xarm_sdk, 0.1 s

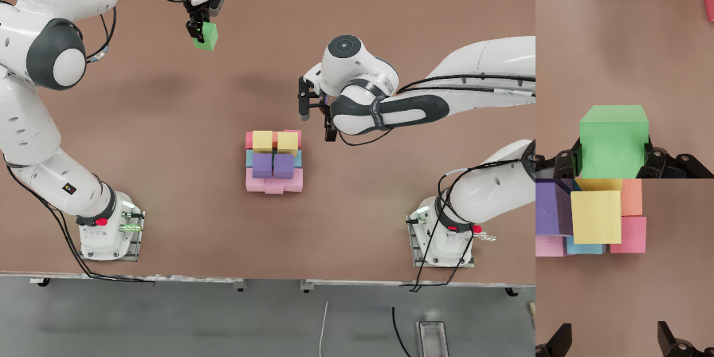R 235 -162 173, -1 -4 -100, 100 0 -1, 85. L 535 232 227, -4 -3 -100, -97 26 3, 55. Camera -311 4 1156, 35 1 -94, 2 -100 -1
right.set_servo_cartesian([235.1, -161.7, 172.8, -179.4, 2.5, 89.8])
right.set_gripper_position(845)
left.set_servo_cartesian([535.0, 232.2, 227.3, 178.4, -2.3, -104.7])
left.set_gripper_position(542)

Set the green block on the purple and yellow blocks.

right.set_servo_cartesian([242.9, -251.4, 176.8, -180.0, 0.2, 90.7])
right.set_gripper_position(846)
left.set_servo_cartesian([443.5, 193.9, 230.3, 179.8, -0.1, -100.8])
left.set_gripper_position(398)
